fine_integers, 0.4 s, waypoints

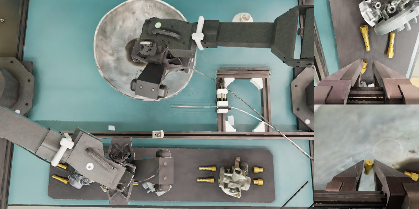R 78 -8 42, -5 -18 -98, 26 95 -19, 14. L -200 99 55, 0 1 -100, -100 0 0, 15. Camera -164 11 793, 18 1 -98, 2 -100 0
7794,-787,4179,-4180,-30718,2960,1365,-20013,9903,5460,-22139,22208,59,1455

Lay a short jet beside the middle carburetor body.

4128,-7201,14057,-7459,-29651,2090,0,-13472,14994,13638,-21322,23222,7,2648
